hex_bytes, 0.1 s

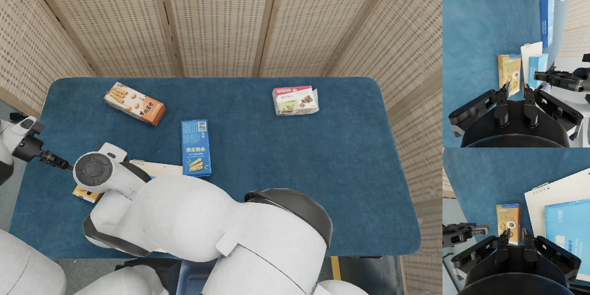R -371 785 180, -37 92 14, 85 39 -36, 30. L -484 791 219, 69 66 -30, 62 -75 -22, 30. Camera 873, 1 94 35, 100 -1 0

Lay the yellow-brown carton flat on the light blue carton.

800814838800800800A4C8017E18148077FB7FAA6A
